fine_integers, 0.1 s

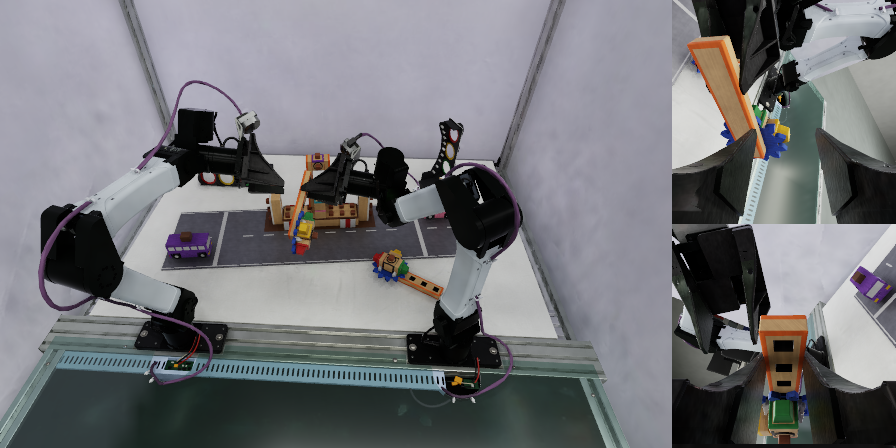R 249 30 255, 11 99 11, 46 4 -89, 31. L 201 83 305, 9 -98 -17, -58 -19 80, 53. Camera -459 -83 819, 72 5 -69, 6 -100 -1
24880,3007,25523,-14573,-2643,-4713,3084,20097,8336,30457,17061,-4720,5290,5317

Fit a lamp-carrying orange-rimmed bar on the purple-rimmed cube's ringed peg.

23556,1197,29068,-13344,-3047,-5179,0,19385,7494,29142,17162,-4348,4545,5330
